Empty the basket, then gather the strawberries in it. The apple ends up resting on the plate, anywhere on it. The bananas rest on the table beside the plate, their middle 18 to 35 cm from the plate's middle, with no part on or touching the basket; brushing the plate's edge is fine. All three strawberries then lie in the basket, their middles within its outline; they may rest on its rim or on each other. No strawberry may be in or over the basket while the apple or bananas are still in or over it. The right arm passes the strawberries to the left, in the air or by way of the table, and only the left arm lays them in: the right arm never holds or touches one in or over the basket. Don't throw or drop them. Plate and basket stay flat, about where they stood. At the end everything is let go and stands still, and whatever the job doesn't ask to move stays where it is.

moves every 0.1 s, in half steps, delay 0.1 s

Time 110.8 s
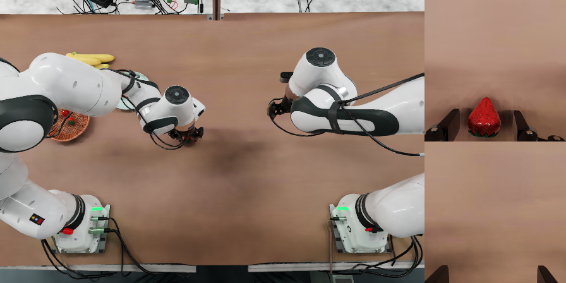C569 R565721355500600500600500501090e627589276 L470755347500600499600500503059e400603309

L499494499
L497494497
L496494498
L496494498
L496494498
L496494498
L496494498
L496494498
L495496497
L495496497
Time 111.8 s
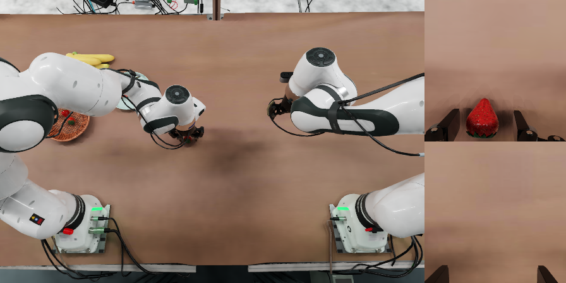C569 R565721355500600500600500501090e627589276 L470755347500600499600500503059e400604309

L493498495
L493500495
L495500494
L496500496
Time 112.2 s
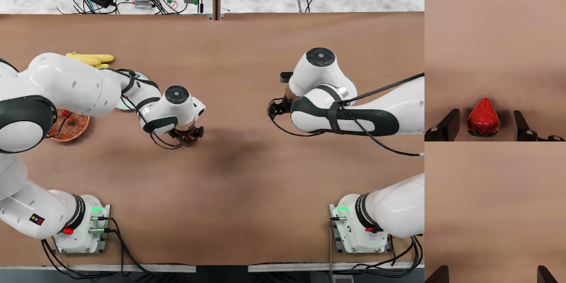C569 R565721355500600500600500501090e627589276 L470754347500600500600500503059e400603309

hold
hold
hold
hold
L501500499501500499460
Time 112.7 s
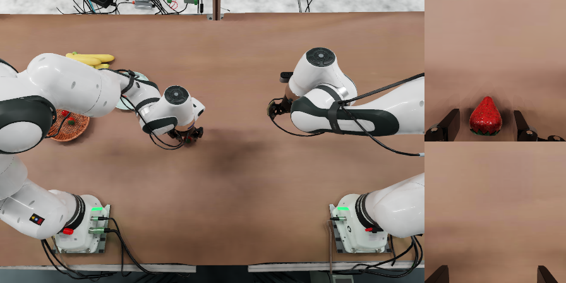C569 R565721355500600500600500501090e627589276 L470754347500600500600500503059e400603309

L501500499501500499460
L503500500501500499460
L503500500501500499460
L503500500501500499470
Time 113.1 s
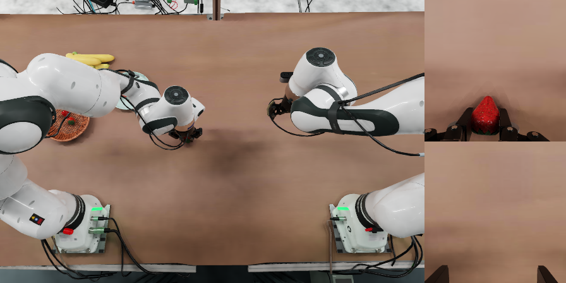C569 R565721355500600500600500501090e627589276 L469754347500600500600500503030e400603308

L501502501501500499470
L501502501501500499470
hold
hold
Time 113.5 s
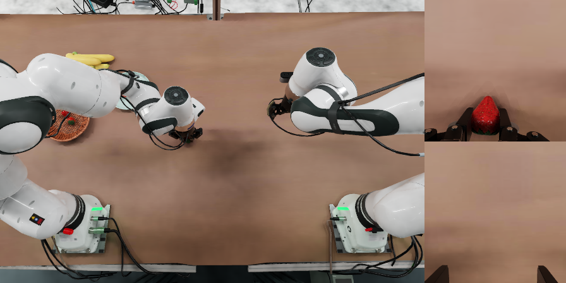C569 R565721355500600500600500501090e627589276 L470754347500600500600500504030e400603308

hold
hold
L497474503
L496450504
L481426506
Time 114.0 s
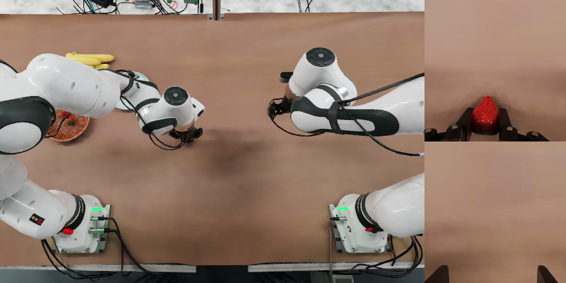C569 R565721355500600500600500501090e627589276 L470753347501600501600499503030e399602307

L464412505497496503490
L437420508
L419434511496496501490
L406458514494496500490
